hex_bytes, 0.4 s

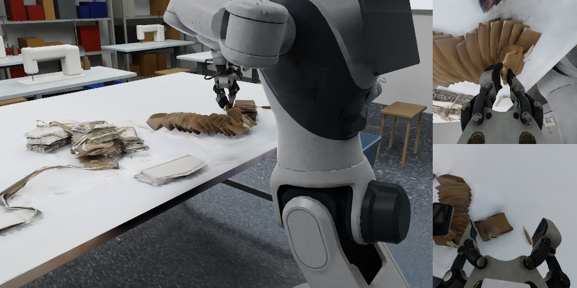R 128 260 1543, -71 61 36, 44 -2 90, 121. L 40 358 1320, 8 100 -4, 91 -9 -40, 8. Camera 451, 0 35 93, 100 0 0

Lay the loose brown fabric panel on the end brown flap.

8008008008008008000008017F38147F3804804CC0
